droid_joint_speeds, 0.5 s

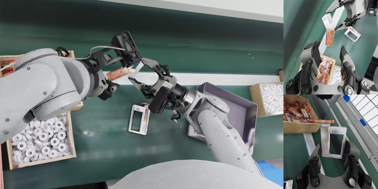R joints -96 -59 76 -104 -115 -25 -25, 388 -88 152, 58 80 -13, 67 -39 63, 58. L joints 54 -48 -40 -124 40 -7 -56, 348 8 208, 30 -65 -69, -91 -41 -1, 45. Camera 143 207 840, 23 -39 -89, -10 -92 38

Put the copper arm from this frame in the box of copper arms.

[0.03, 0.01, -0.03, 0.04, -0.04, 0.07, -0.09, 0.85, -0.02, -0.03, 0.02, 0.02, 0.01, 0.02, -0.02, 0.62]
